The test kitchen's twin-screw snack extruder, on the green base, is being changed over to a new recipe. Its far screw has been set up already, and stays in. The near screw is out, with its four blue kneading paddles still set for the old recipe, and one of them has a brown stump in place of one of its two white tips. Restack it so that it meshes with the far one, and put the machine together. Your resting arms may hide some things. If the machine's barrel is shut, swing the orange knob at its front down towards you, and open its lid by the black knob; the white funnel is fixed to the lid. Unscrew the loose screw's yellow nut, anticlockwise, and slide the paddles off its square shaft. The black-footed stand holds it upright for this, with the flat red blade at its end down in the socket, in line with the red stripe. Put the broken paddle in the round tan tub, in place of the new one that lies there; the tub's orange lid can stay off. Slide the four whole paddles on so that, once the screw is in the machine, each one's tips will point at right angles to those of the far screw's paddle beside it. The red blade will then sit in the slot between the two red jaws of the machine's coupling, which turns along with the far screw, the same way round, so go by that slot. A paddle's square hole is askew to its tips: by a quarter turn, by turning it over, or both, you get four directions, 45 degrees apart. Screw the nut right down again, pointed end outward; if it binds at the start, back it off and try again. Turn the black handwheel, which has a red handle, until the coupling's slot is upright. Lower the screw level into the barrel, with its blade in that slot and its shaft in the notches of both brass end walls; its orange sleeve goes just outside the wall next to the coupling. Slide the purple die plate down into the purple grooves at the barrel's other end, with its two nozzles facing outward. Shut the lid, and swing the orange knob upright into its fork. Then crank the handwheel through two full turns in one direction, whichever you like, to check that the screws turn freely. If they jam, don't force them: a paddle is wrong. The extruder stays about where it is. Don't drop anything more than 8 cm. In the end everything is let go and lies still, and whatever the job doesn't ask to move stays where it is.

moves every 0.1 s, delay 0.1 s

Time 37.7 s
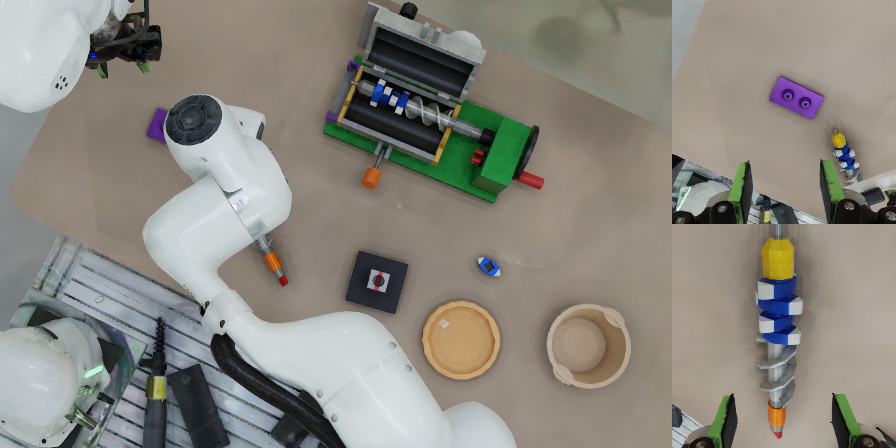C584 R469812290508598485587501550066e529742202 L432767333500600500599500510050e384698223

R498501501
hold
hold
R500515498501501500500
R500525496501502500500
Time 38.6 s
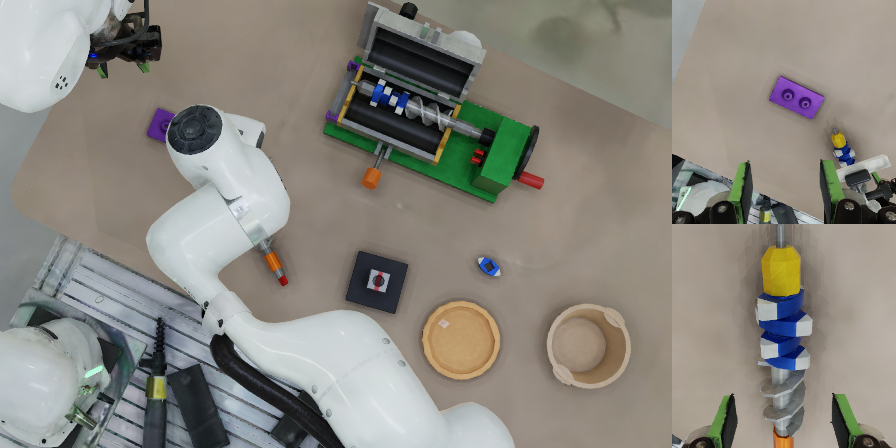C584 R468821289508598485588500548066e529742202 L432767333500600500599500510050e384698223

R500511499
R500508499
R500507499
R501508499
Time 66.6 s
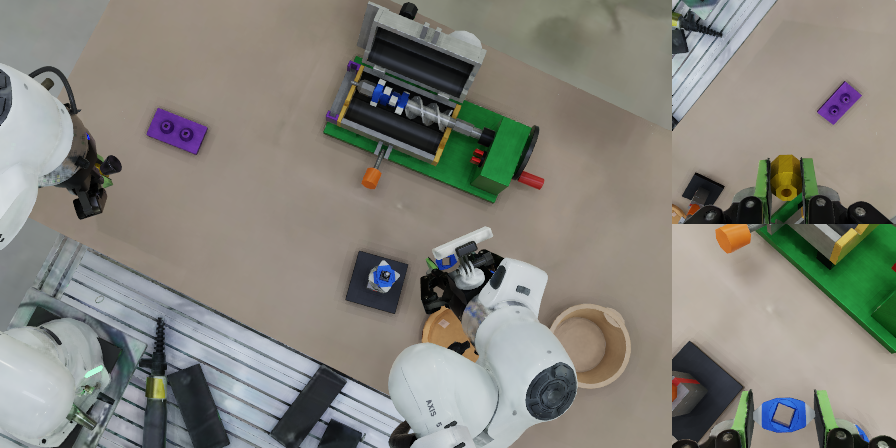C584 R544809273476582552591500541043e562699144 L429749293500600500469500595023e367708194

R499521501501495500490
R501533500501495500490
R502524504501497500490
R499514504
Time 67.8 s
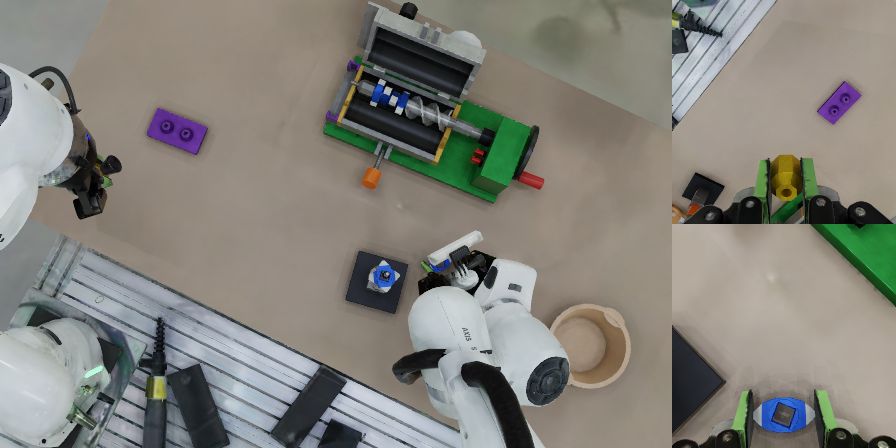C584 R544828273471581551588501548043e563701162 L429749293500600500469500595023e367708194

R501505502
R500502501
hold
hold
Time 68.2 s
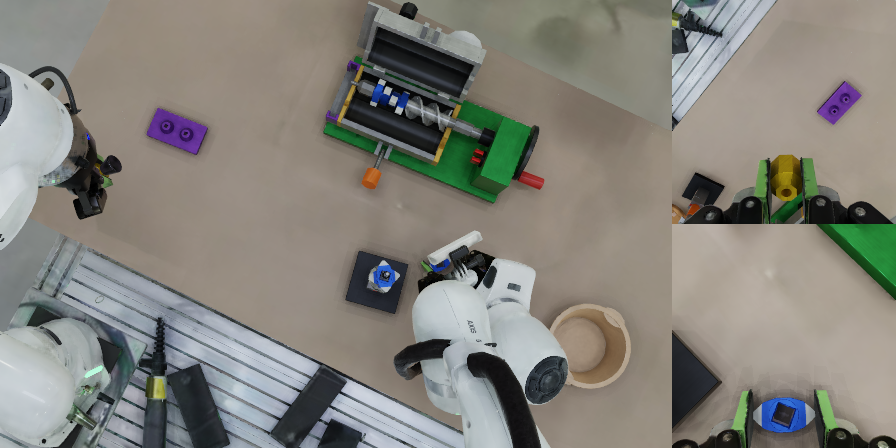C584 R544830273471581551588501548043e563702164 L429749293500600500469500595023e367708194

hold
R501500501501499500516
R500500501501499500516
R500500501500500500516
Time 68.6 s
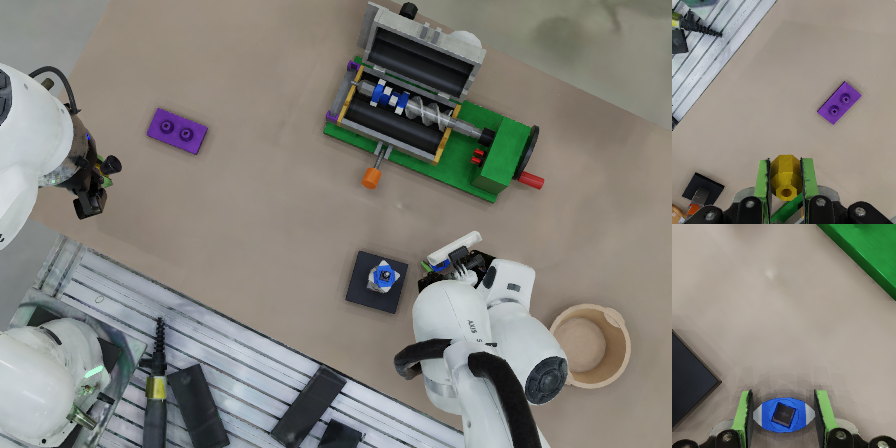C584 R544830273471581551587500549046e563702164 L429749293500600500469500595023e367708194

R500500500500500500509
R501492498
R502485497
R502478496
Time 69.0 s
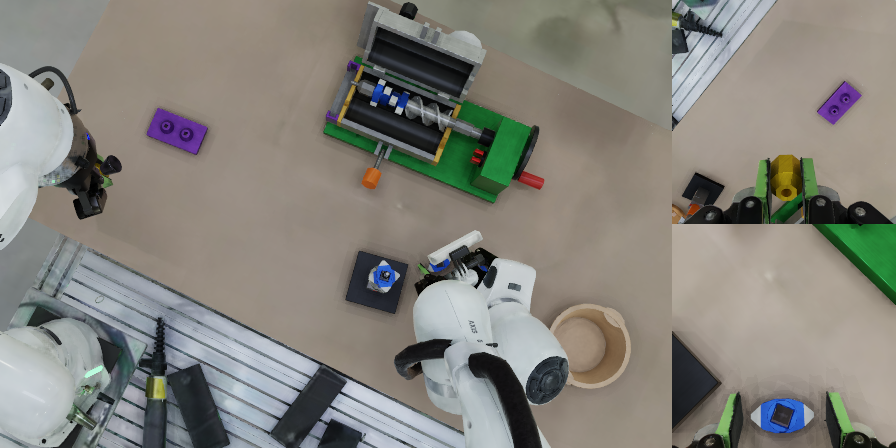C584 R544828273471581551587500549058e563701163 L429749293500600500469500595023e367708194

R501479494
R502489496493518511500
R501497498487536523500
R500501499484542527500
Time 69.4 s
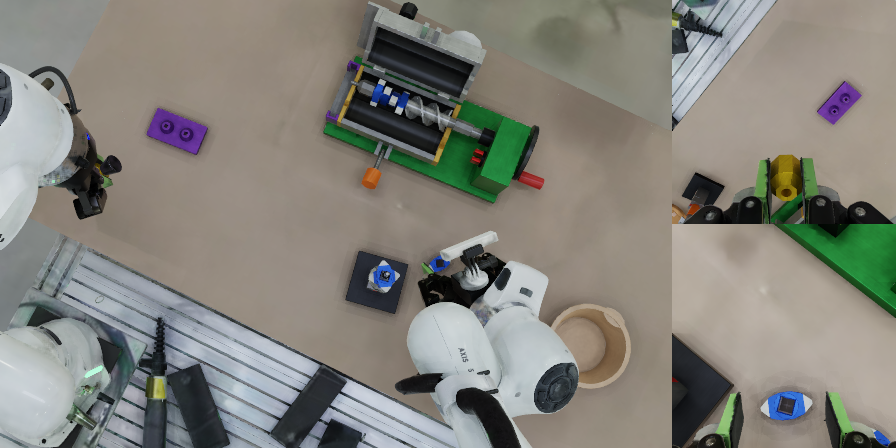C584 R545821272472581552594513531058e563700155 L429749293500600500469500595023e367708194

R499500500485541527500
R499499500485542527500
R499499499485542527500
R499499499485541526500
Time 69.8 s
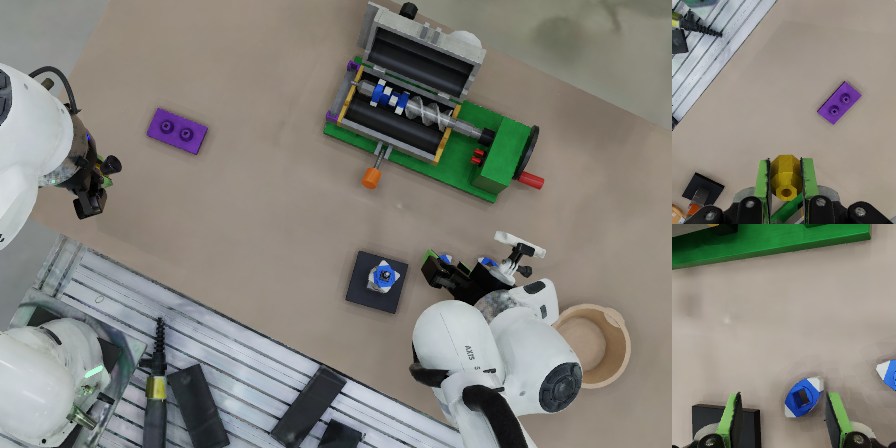C584 R545822272471581551579550465058e563700155 L429749293500600500469500595023e367708194

R499499499485541526500
R499498499486541527500
R499498499486541527500
R498481500488522518500
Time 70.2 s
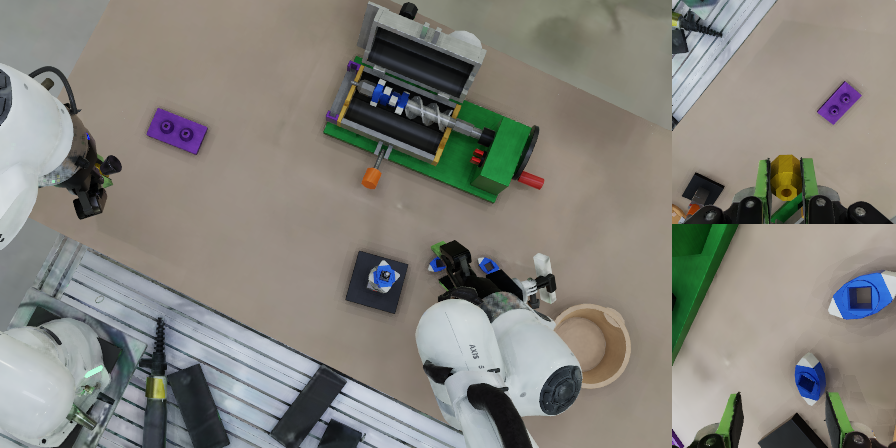C584 R545822272471581551519557420058e563699154 L429749293500600500469500595023e367708194

R498478500492504507500
R500464497491497507500
R499461494488497509500
R499450497486496511500
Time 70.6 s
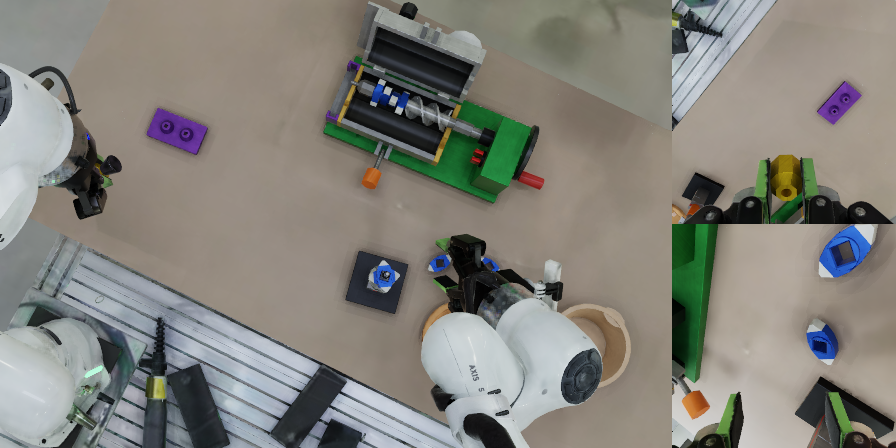C584 R543812272463583543502547412058e564699148 L429749293500600500469500595023e367708194

R497448496486496510500
R493453496486495510500
R491453495486496509500
R490452495486496509500
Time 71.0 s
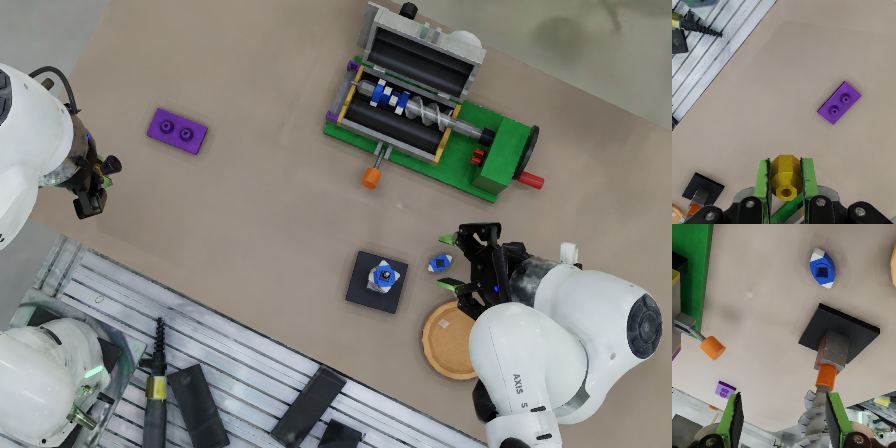C584 R541791270449582524501529404058e565698142 L429749293500600500469500595023e367708194

R485455493486496509500
R481458492486495509500
R482477493489496506500
R487492495493498503500
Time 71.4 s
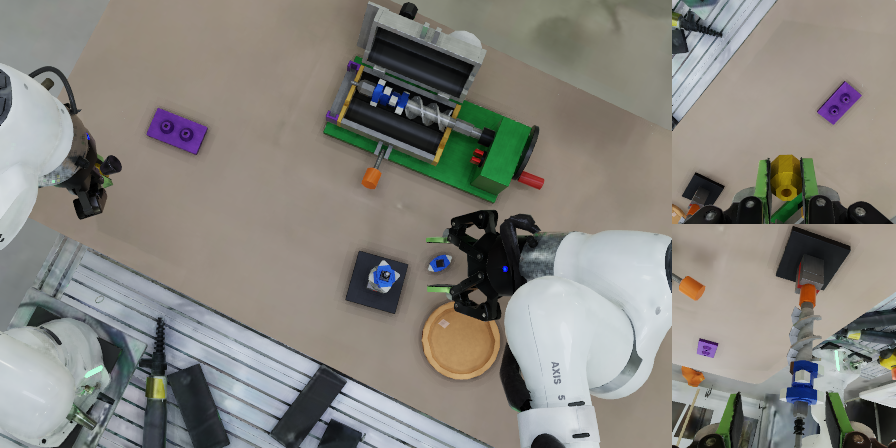C584 R534773267438578505504510401058e567698145 L429749293500600500469500595023e367708194

R490503496495499502500
R491500495496499502500
R493498497497499502500
R493499497497499502500
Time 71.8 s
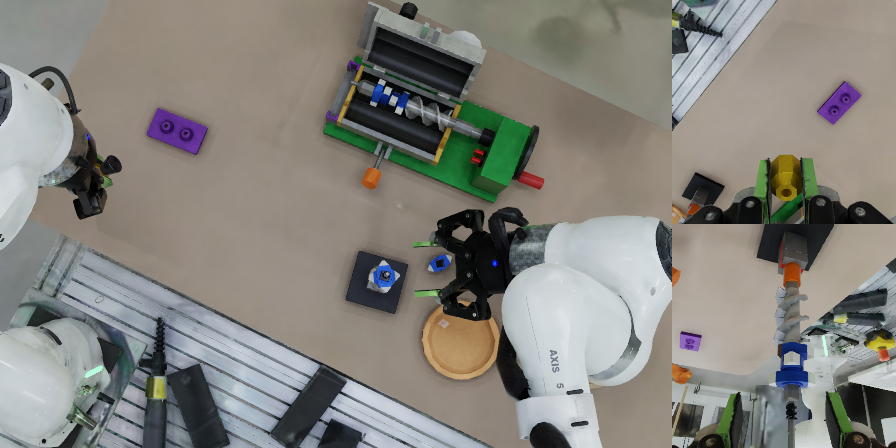C584 R530773265435576499506503400058e567698148 L429749293500600500469500595023e367708194

R492499497497499502500
R493499498497499502500
R496498498
R498499499
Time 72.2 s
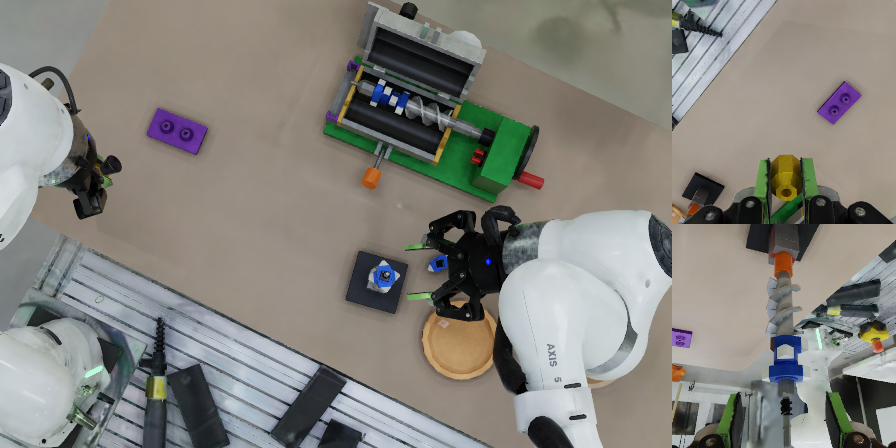C584 R528773264434575495507500400058e567699150 L429749293500600500469500595023e367708194

hold
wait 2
R493506499
R488512498
R488514499
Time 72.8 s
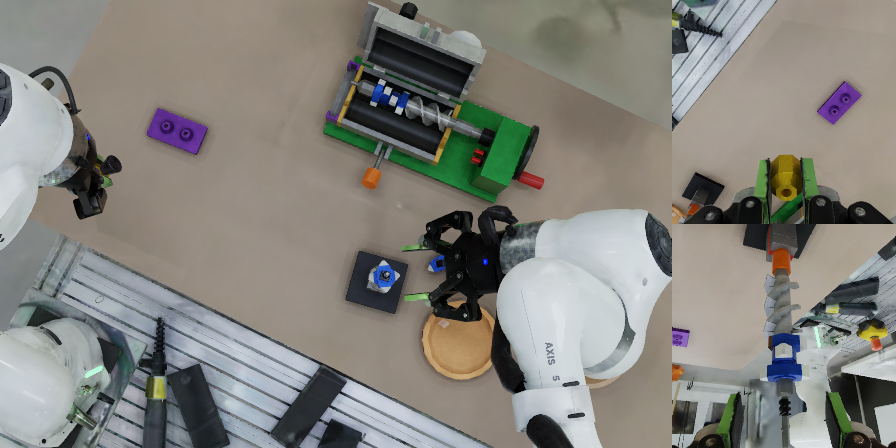C584 R526774264433574494507499400058e567699150 L429749293500600500469500595023e367708194

R491511500501500501500
R494508500
R493509499
R494507500
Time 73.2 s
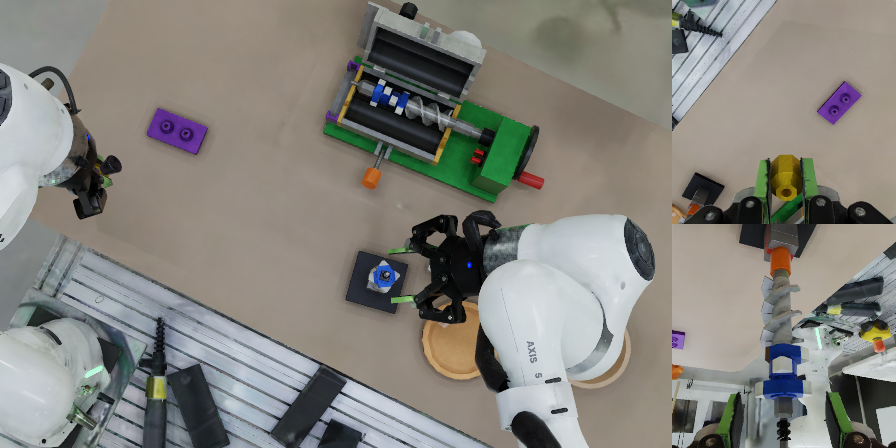C584 R522778263433574495507500400058e566699150 L429749293500600500469500595023e367708194

R496504500
R497505500
R495507500
R494507501
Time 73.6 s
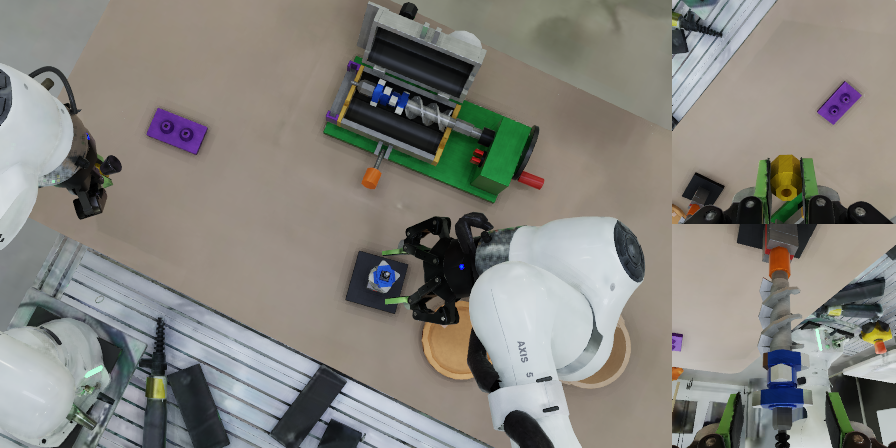C584 R520780263433574495507500400058e566699150 L429749293500600500469500595023e367708194

R496504501
R499502500501500500460
R500501500501500500460
R500501500500500500460
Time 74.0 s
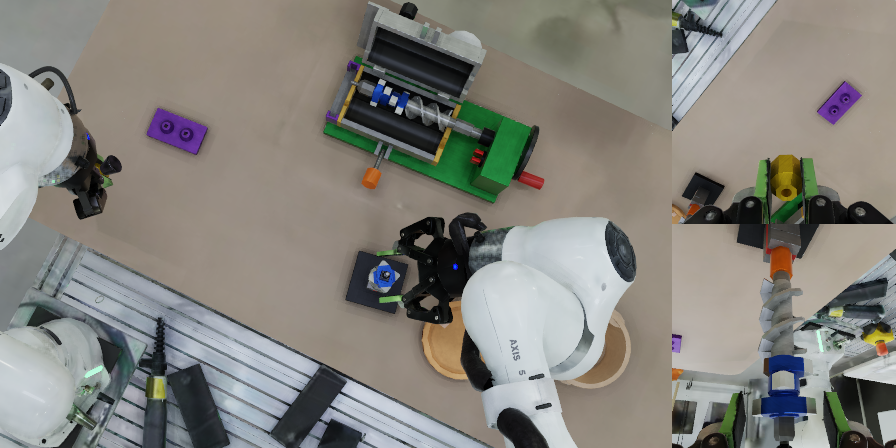C584 R519782263433574495507500400050e566699151 L429749293500600500469500595023e367708194

R500500500500500500460
R500500500500500500460
R500500500500500500460
R500489500500500500460
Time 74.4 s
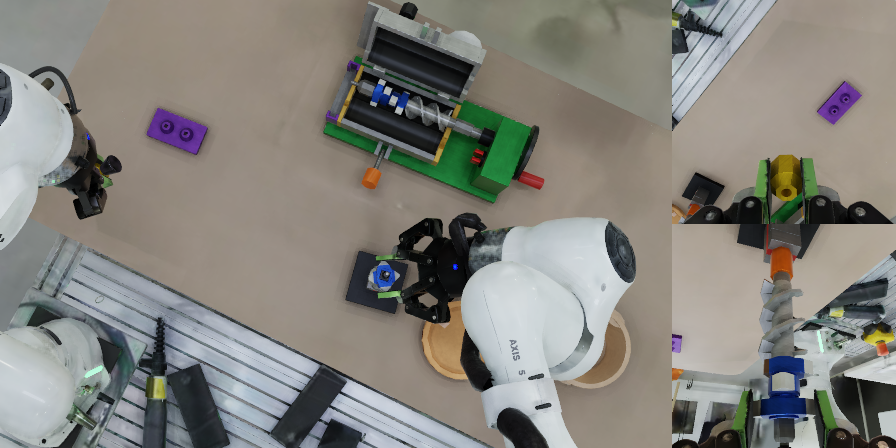C584 R519782263433574495507500400043e566699151 L429749293500600500469500595023e367708194

R500479499
R501466499
R502462498
R504462500500499499490
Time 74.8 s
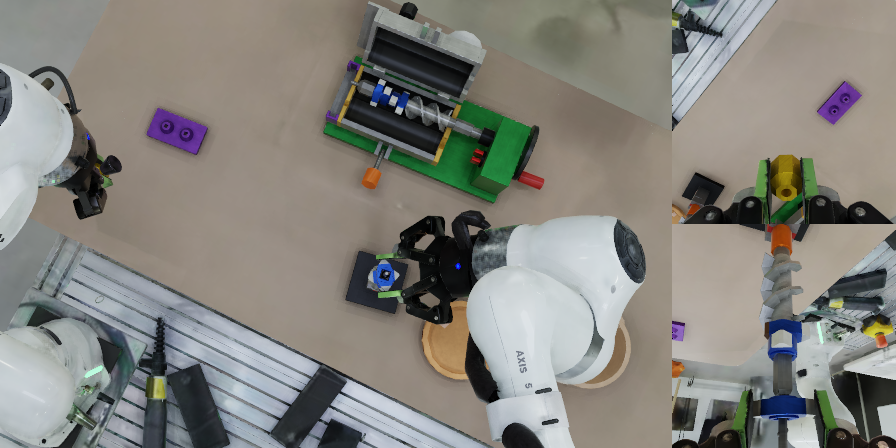C584 R519772263433574496507501400043e566698148 L429749293500600500469500595023e367708194

R506464500500499498490
R520477502500500492490
R532487504500500487490
R531494504500500487490
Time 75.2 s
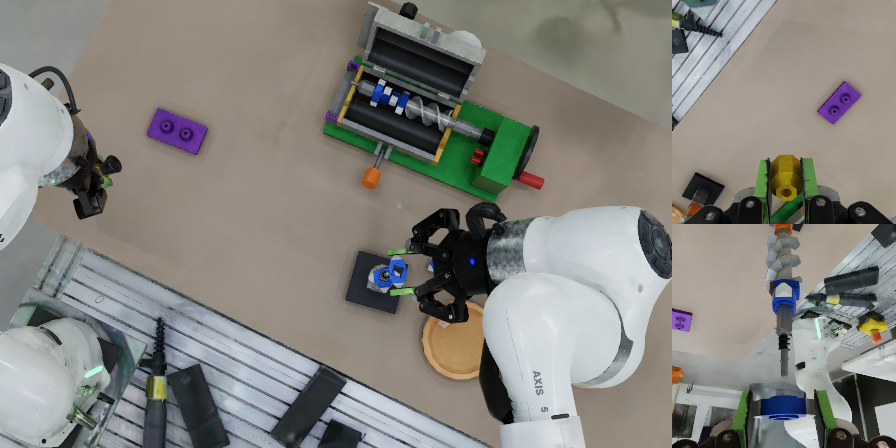C584 R524760264438579496508501400043e566698147 L429749293500600500469500595023e367708194

R529496505500500488490
R533500506501500487490
R532500505501500487490
R531502504500500488490
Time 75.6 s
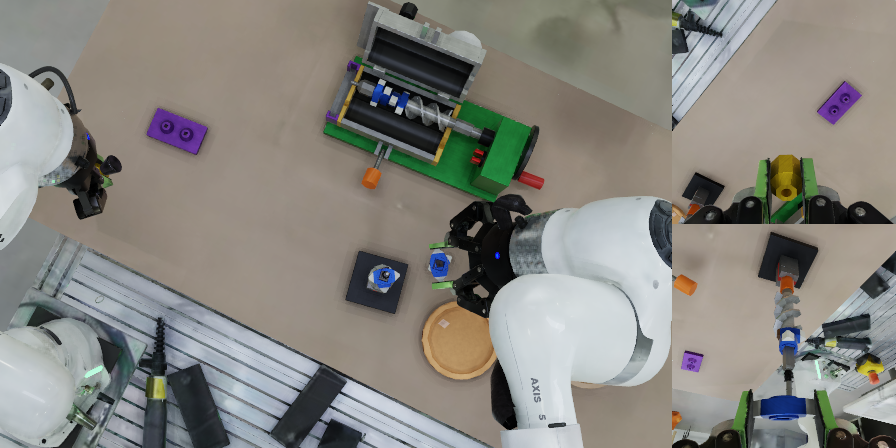C584 R537759266454589497508501400043e566698147 L429749293500600500469500595023e367708194

R533506505500500486490
R531507506500500487490
R530509506501500487490
R531513506501500487490
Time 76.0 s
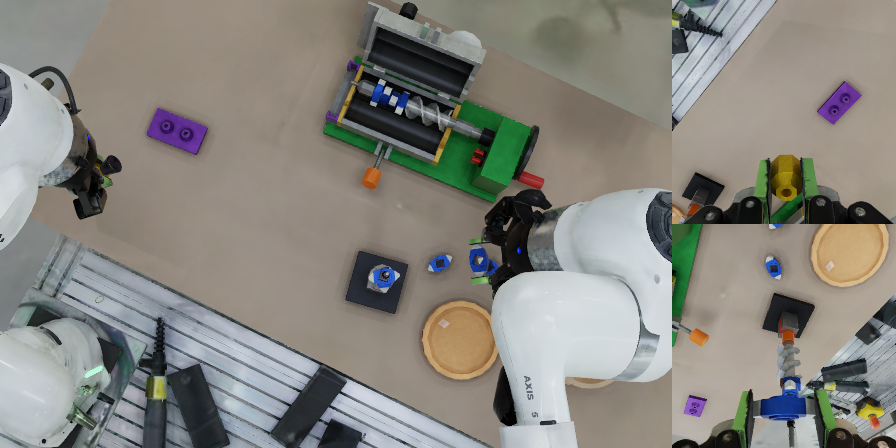C584 R550761267471596498508500400043e566699149 L429749293500600500469500595023e367708194

R529514505501501488490
R527517505501501488490
R528519505501500486490
R525519504501500487490
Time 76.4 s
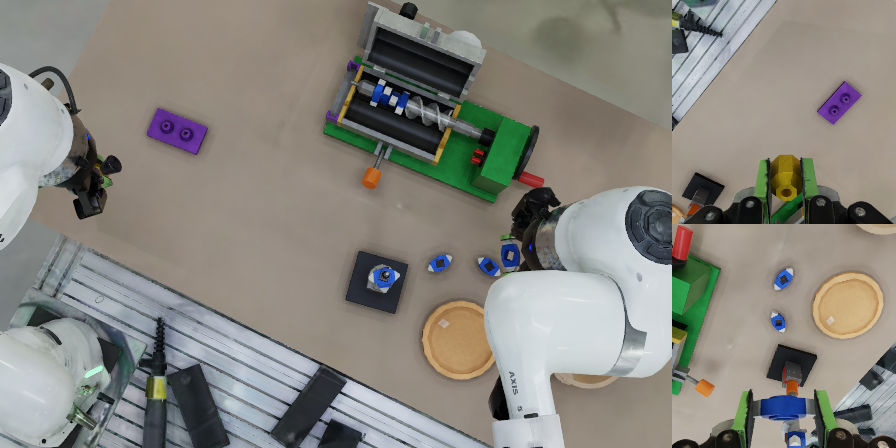C584 R562767269489599499508500400043e566699149 L429749293500600500469500595023e367708194

R524521504501500487490
R525523504501500486490
R523524504501500487490
R521525504501500488490
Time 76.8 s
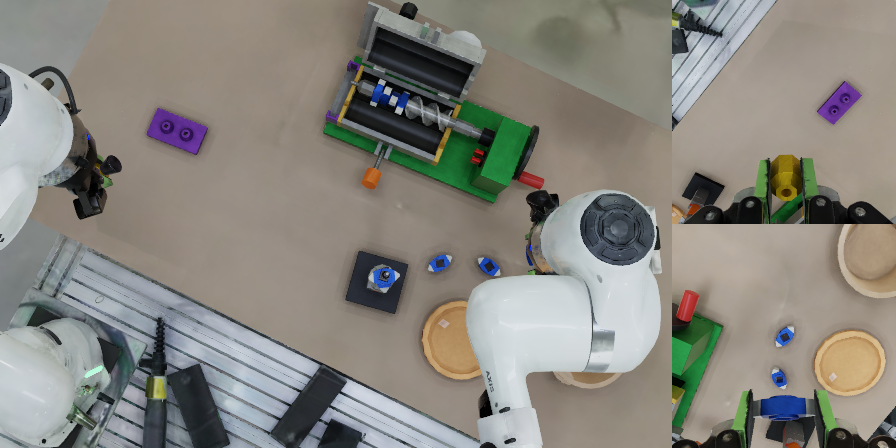C584 R572776271508600500508500400043e566699150 L429749293500600500469500595023e367708194

R522526504501501486490
R519525503501501487490
R517527504502500487490
R519527504502500487490
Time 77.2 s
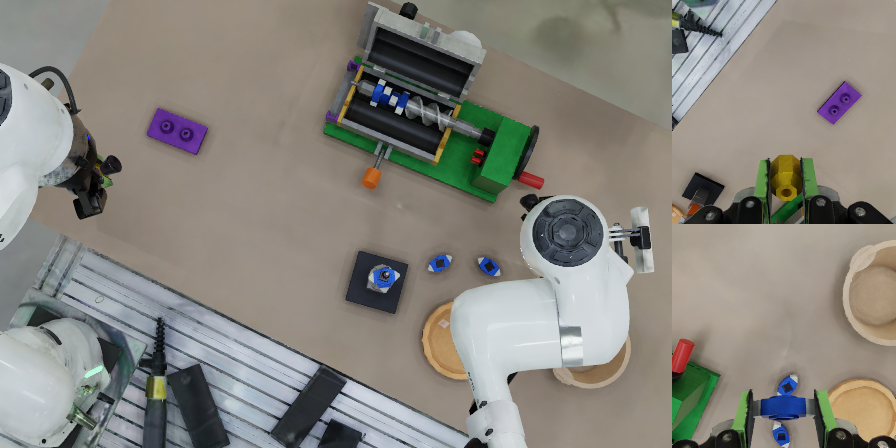C584 R580786272526597502508500400043e566699152 L429749293500600500469500595023e367708194

R517527503501500487490
R515528504501500488490
R517528504501500486490
R514528503502500487490
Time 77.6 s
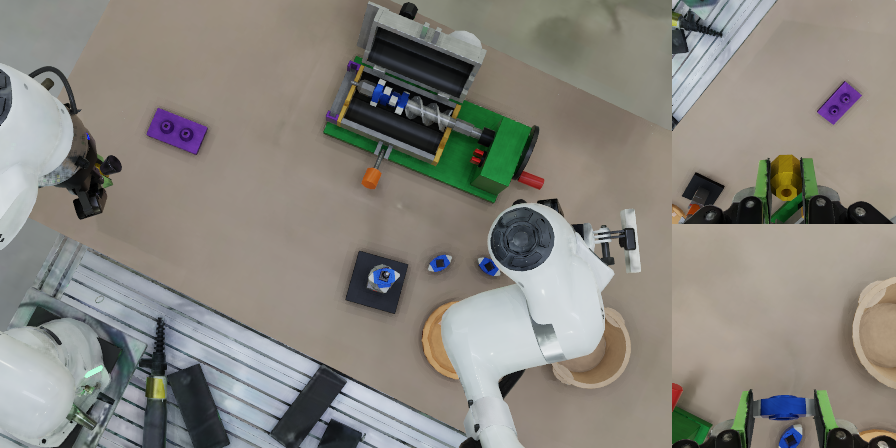C584 R586797273543590503508500400043e566700157 L429749293500600500469500595023e367708194

R513530503502500487490
R514529503502500486490
R512528503501500487490
R510530504501500488490
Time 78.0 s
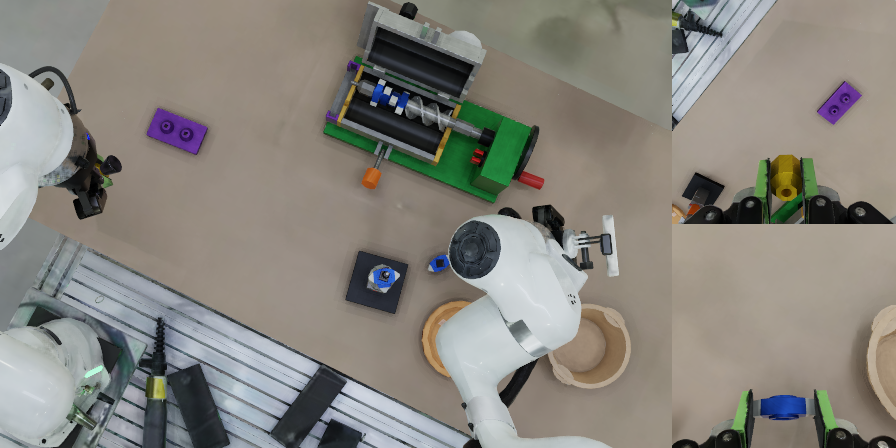C584 R592810273559580504508500400043e567701164 L429749293500600500469500595023e367708194

R512525504501500488490
R510525503501500488490
R505516502501500493490
R504511502501500496490
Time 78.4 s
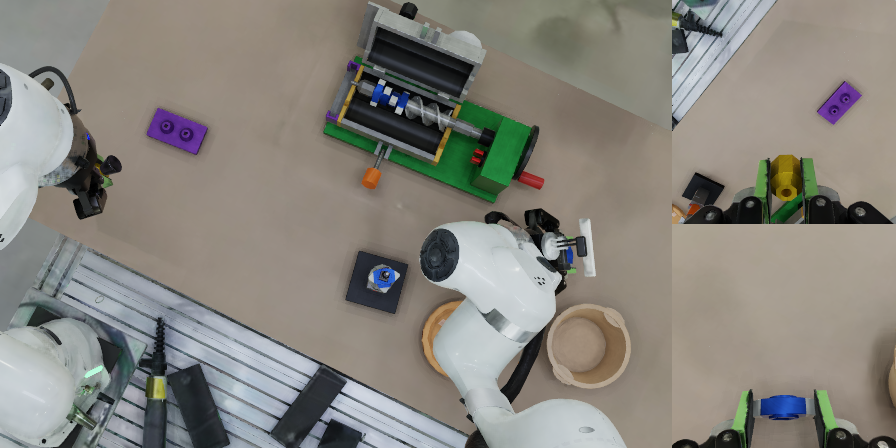C584 R595821274571570505508499400043e568705173 L429749293500600500469500595023e367708194

R503510502
R502514501500500498490
R502512502
R502507502501500498490
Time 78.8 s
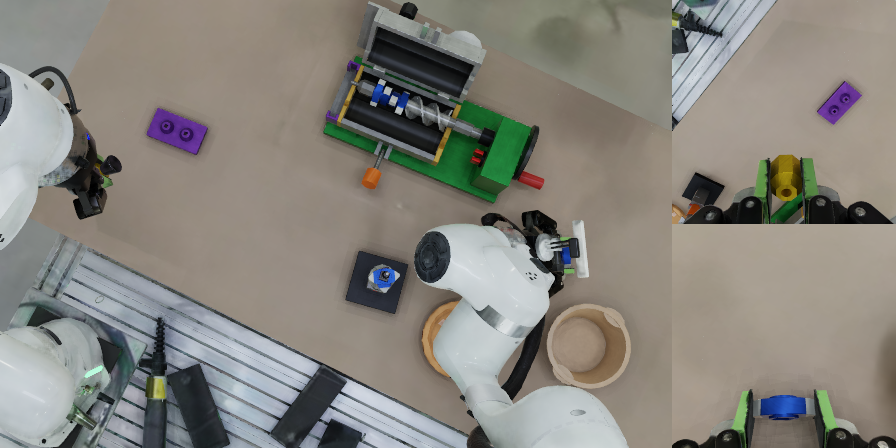C584 R596825274573568505508499400043e569706177 L429749293500600500469500595023e367708194

R502506501
R501507501
R501507501
R501507501
